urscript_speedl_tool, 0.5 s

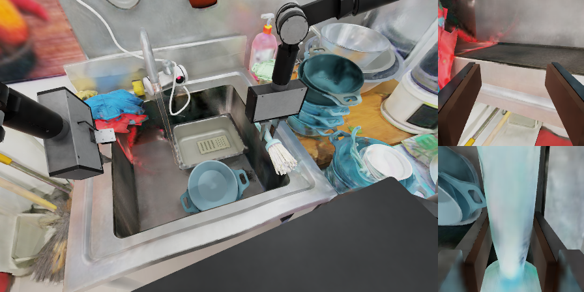R 146 474 405, 0 100 -9, 96 3 29, 23. L -263 393 287, -7 91 41, 30 42 -86, 41. Base. Head -22 53. Camera 772, 1 79 61, 100 -1 0

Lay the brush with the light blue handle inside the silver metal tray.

speedl(in_tool([0.182, -0.085, 0.013, 0.23, 0.08, 1.10]), a=5) # right
rq_move(255) # right
speedl(in_tool([0.000, 0.000, 0.000, 0.00, 0.00, 0.00]), a=5) # left
rq_move(116) # left
set_base([0.000, 0.000, 0.000])
set_head([0.00, 0.00])
